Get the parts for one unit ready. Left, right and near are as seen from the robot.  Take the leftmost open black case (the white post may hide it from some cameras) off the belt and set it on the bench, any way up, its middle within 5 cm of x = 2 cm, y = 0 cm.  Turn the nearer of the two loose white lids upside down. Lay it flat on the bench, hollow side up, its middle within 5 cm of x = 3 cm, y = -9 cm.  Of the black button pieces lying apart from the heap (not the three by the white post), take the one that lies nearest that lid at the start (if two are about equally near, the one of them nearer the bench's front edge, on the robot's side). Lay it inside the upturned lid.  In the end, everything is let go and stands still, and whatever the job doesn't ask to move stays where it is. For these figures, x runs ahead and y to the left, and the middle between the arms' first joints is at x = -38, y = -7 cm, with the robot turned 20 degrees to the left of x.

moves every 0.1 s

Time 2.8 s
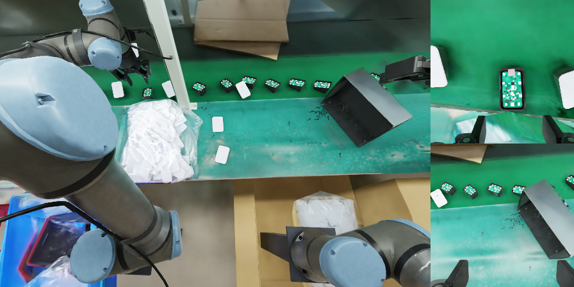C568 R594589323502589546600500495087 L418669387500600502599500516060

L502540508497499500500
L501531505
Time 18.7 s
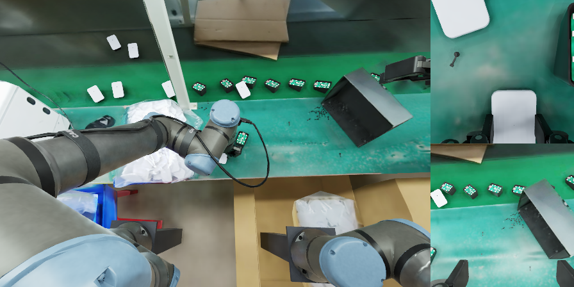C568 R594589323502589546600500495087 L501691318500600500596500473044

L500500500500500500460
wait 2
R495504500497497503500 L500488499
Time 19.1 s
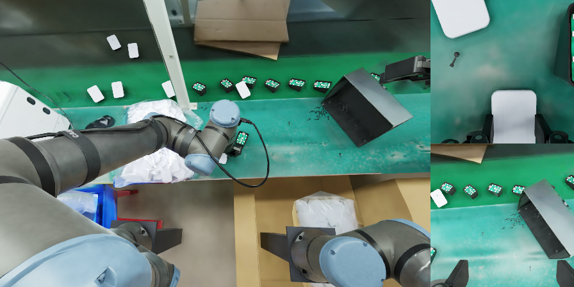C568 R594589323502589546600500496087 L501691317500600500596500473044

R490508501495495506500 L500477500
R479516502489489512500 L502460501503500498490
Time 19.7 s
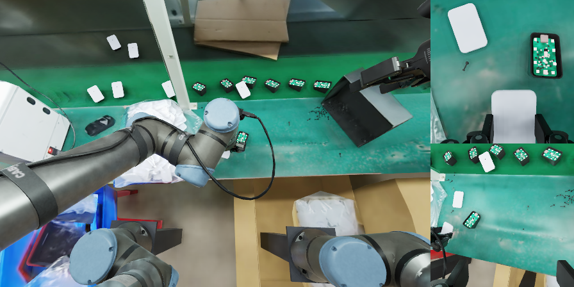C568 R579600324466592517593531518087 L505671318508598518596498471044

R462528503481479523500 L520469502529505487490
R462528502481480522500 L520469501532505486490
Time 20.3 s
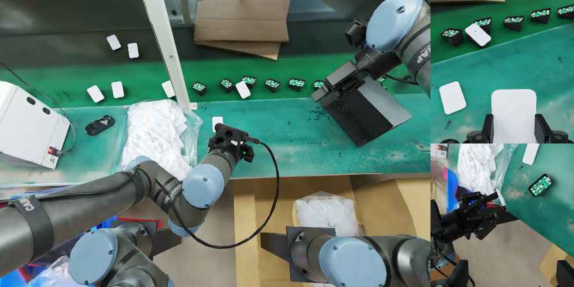C568 R559616325434567466561574529087 L515655319534568565591494459044

R463528503481479523500 L517474500526504489490
R464528504480479523500 L516475500525504489490
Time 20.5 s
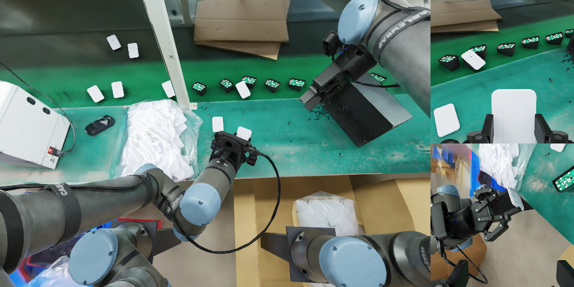C568 R552621326431552449545585526087 L518650319540553575590494456044

R464528503481479522500 L516475500525504490490
R464527504481480522500 L516476499526504489490
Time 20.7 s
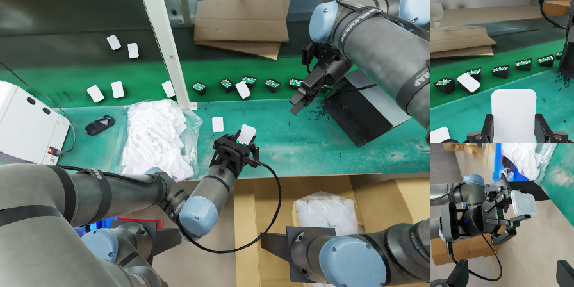C568 R546626326433535435530593520087 L521645319545538581588495453044

R465526503481481521500 L517475499526504489490
R470523504483483519500 L515477500524504489490
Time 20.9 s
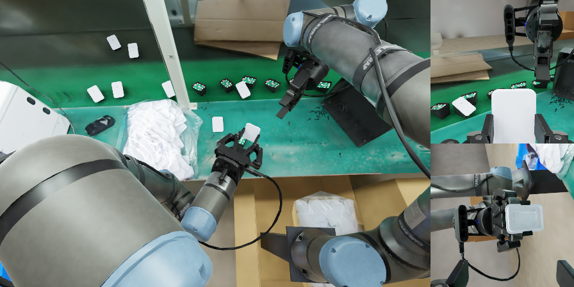C568 R541629327436522426518597513087 L523642319548525584587497451044

R475520503486485516500 L514478500521504491490
R483514502491490511500 L509485500515503494490
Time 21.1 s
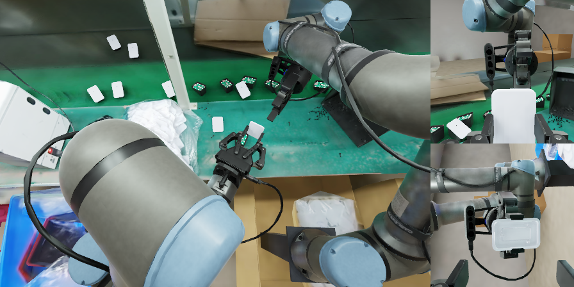C568 R536634328443506418505600504087 L526637319552507585586499448044

R488510501493493508500 L508489499511502495490
R494504500497496503500 L504495499505501497490
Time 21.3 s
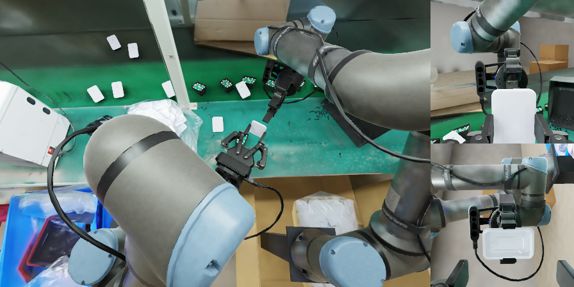C568 R534635328446501416501600500087 L527636319553501585585500447044

R497502500 L502498499
hold
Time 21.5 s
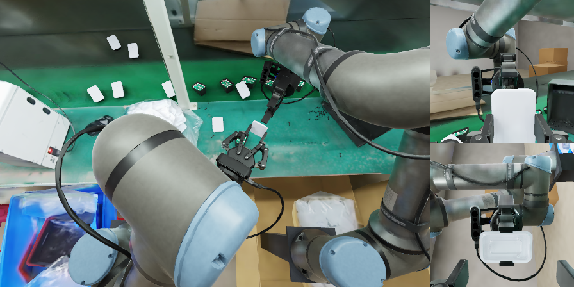C568 R533636328447500415500600499087 L528635319553500585585500447044

hold
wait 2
R496499493
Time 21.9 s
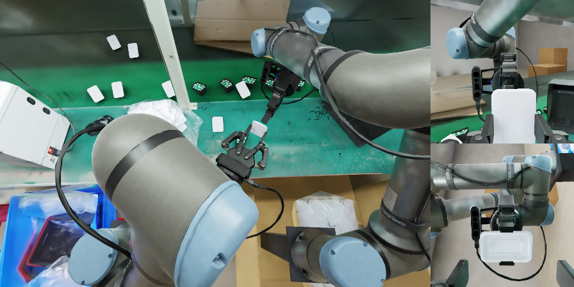C568 R533636327448500415500600500087 L528635319553500585585500447044

R491498485
R487497478
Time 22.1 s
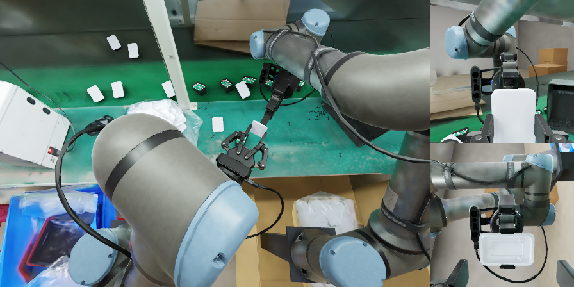C568 R531635324448500415500600500087 L528635319553500585585500447044

R486497477
R487498478
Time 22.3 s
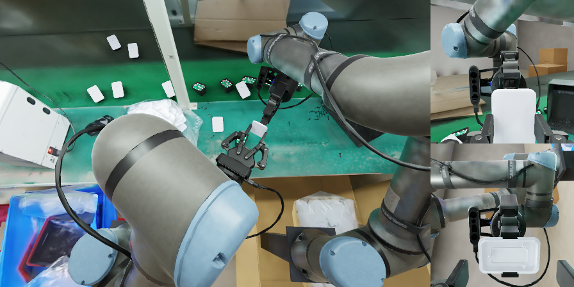C568 R529635320448500415500600500087 L528635319553500585585500447044

R487499479
R490500484
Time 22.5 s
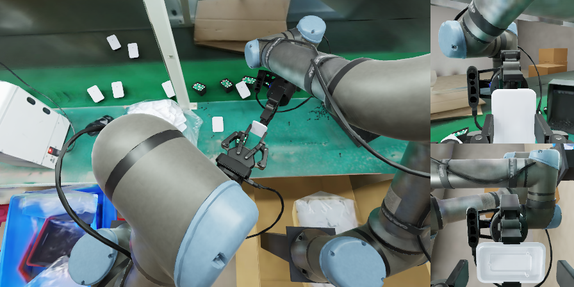C568 R527634317448500415500600500087 L528635319553500585585500447044

R492500488
R496500495
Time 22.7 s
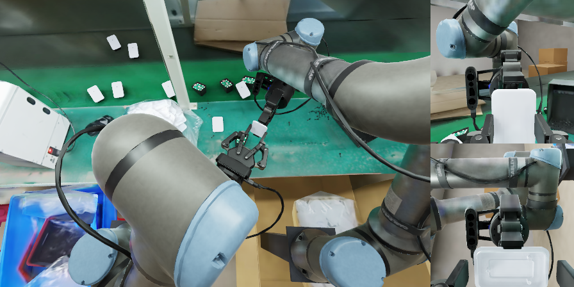C568 R526634315448500415500600500087 L528635319553500585585500447044

R498500497
R500500500500501500460
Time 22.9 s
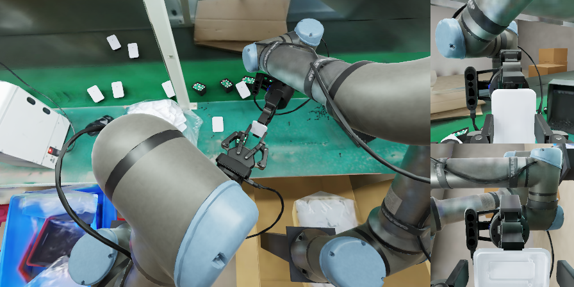C568 R525634314448500415500600500086 L528635319553500585585500447044

R500500500500501500460
R500500500500501500460
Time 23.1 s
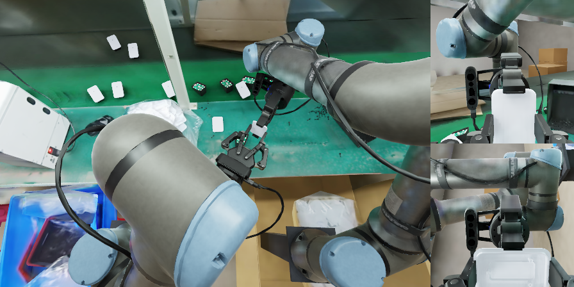C568 R525634314447500415500600500071 L527635319553500585585500447044

R500500500500500500460
R500500500500500500460
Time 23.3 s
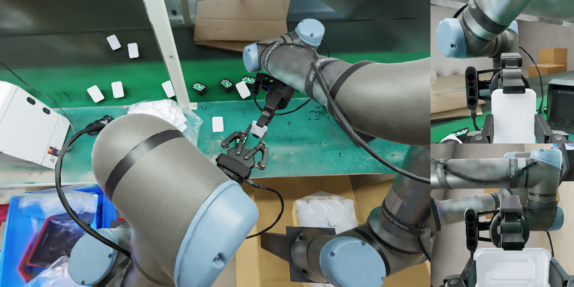C568 R525634314447500415500600500071 L528635319553500585585500447044

R500500500500500500460
hold
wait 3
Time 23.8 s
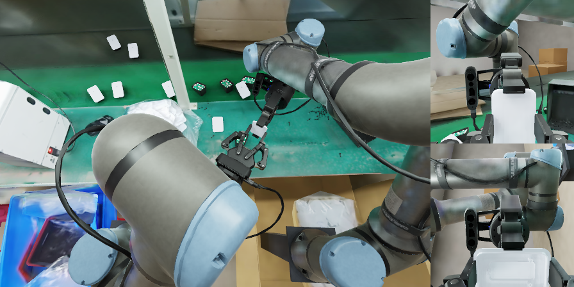C568 R525634314447500415500600500071 L528635319553500585585500447044

L500500500500500501520
L500500500500500501520
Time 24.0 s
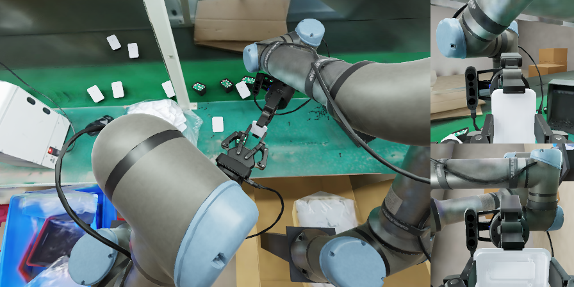C568 R525634314447500415500600500071 L528635319553500585585500447044

L500500500500500500520
L500500500500500500513
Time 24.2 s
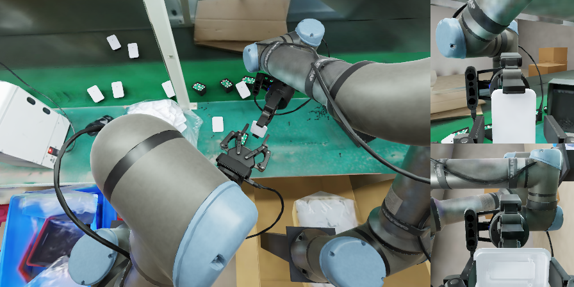C568 R525634314447500415500600500071 L528635319553500585585500447063

R506501509 L490498495498499501525
R512501519 L481497491496499502524
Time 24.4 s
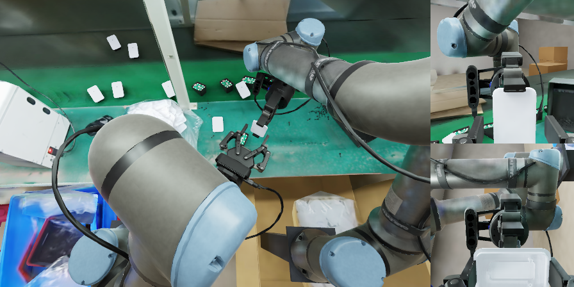C568 R526634316447500415500600500071 L526635318553502585585500447070

R518506526504500497490 L464495496489497504524
R518510525508500495490 L456496505482495507512
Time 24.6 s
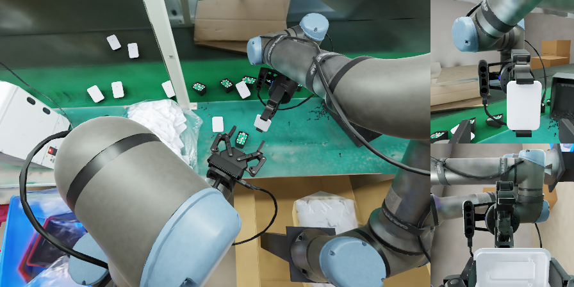C568 R529635320447501415501600501071 L522635317552506585586499448087

R515519517516500490490 L451496510479494508500
R511523509522500487490 L454496510480495508500
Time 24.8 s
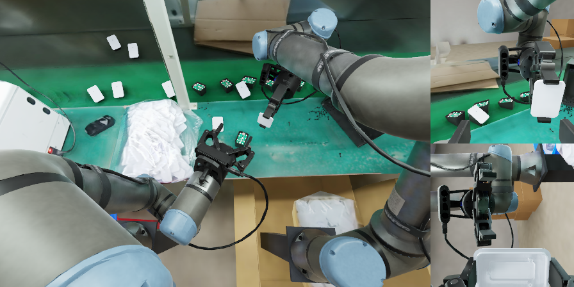C568 R532638324447511416506599509071 L512634319547521586588497452088

R508529502527500483490 L458497509483495507500
R508531501528500482490 L461496508484495507500
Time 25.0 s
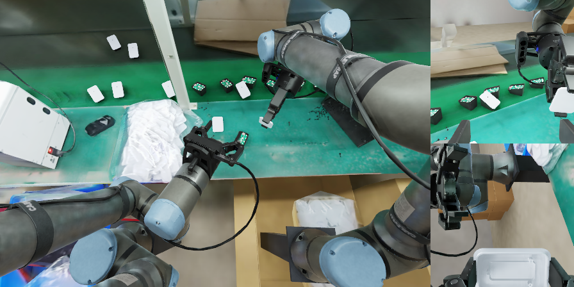C568 R534644324450535421519594530071 L503633321542535583590496456088

R508532501529500481490 L464498507484496506500
R509532501529500482490 L464497508484496506500
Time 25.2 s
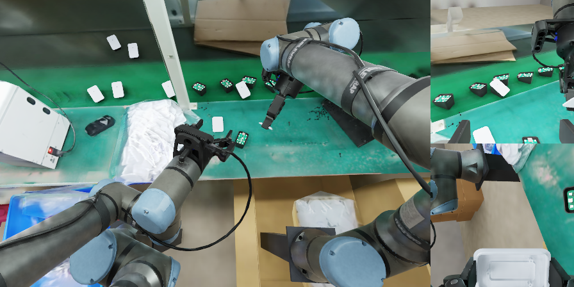C568 R535650324456555429529584546071 L496633322539546580591495459088

R509532502530500482490 L463496509484496506500
R509532502529500482490 L462496509484496507500
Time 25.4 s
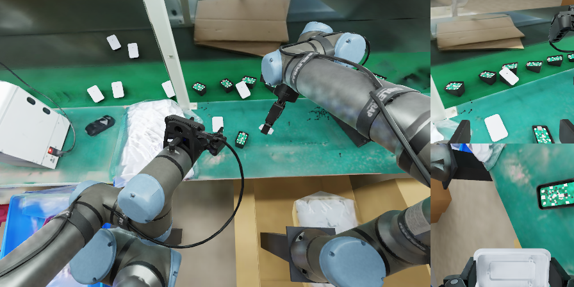C568 R537656325463572441538570561071 L489633324534555576592494462088

R509531503530500481490 L458496509482495507500
R509531503529500481490 L455496509481495508500
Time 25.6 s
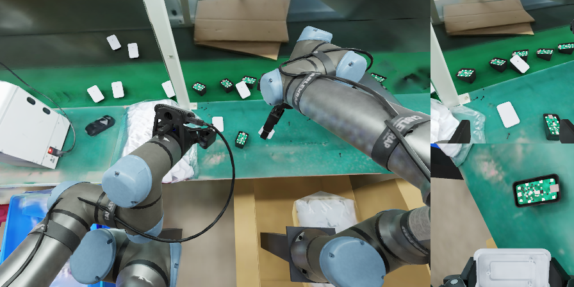C568 R538662325472585456545552572071 L481633325529565570594495466088

R509531503529500481490 L447495511477494509500
R509531503529500482490 L441495513475494510500
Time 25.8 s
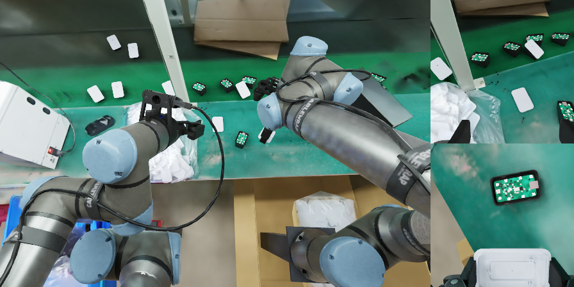C568 R540668326483595472550533580071 L472632327523577560595495470088

R508531502526500484490 L441494513474493510500
R507531502522500486490 L444495512476493510500
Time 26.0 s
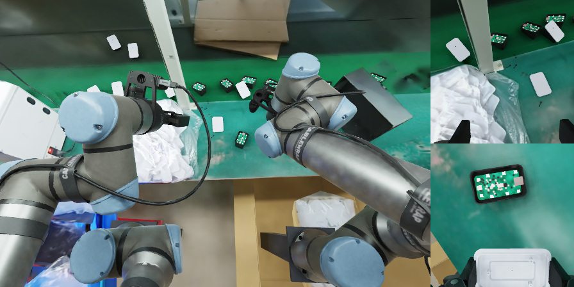C568 R541674326493599488552514584071 L461631330515587548597497475088

R504536502514500491490 L457497509481495508500
R503541501510500494490 L466498507486496506500
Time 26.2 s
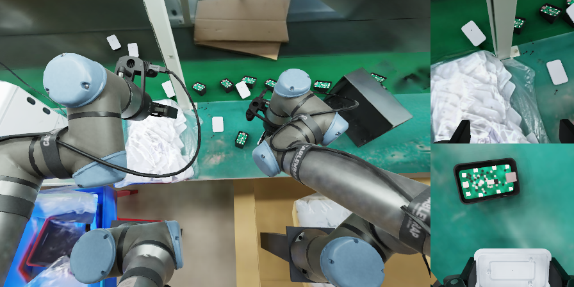C568 R542680326498600497553503585071 L453630331509592538598499479088

R501536501504500498490 L484499503493499503500
R501528500 L493499502497499501500
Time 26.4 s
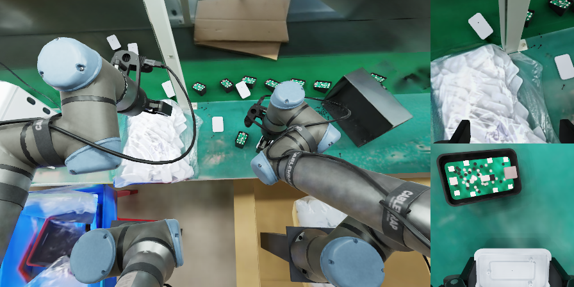C568 R542686326500600500553500585071 L450630332507594534598500480088

R500517501
R501513499
